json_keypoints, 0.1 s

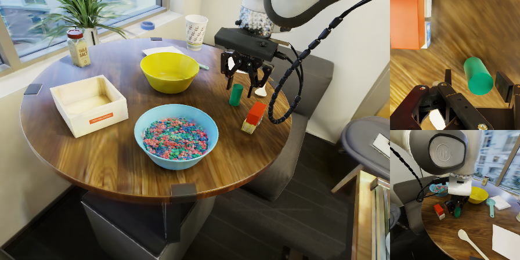R 571 -50 49, -1 0 -100, 100 1 -1, 60. Camera 412 518 396, 33 -67 -67, -85 -52 10
{"arm": {"points": [572.3, -50.4, 169.2, 531.6, -50.8, 49.5, 611.1, -49.7, 48.9]}}

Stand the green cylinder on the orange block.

{"arm": {"points": [578.8, -50.3, 165.4, 543.4, -51.0, 45.5, 613.6, -50.0, 45.3]}}
